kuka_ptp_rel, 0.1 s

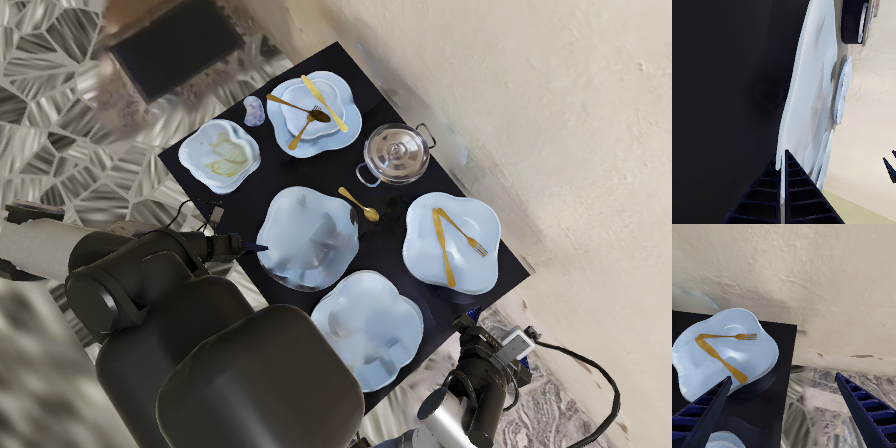R joints -10 -6 -7 -139 -15 88 -92, 433 -217 218, 80 14 -59, 14 -99 -4, 103. L joints 41 56 -30 -101 23 -32 -1, 149 268 22, 77 -40 -49, 43 -23 87, 5. Camera 164 -13 1098, 15 19 -97, 78 -62 0

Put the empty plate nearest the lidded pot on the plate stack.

L: PTP_REL {A1 0.15, A2 0.03, A3 0.08, A4 -0.15, A5 0.00, A6 -0.02, A7 0.05}
L: GRIP(0.0)
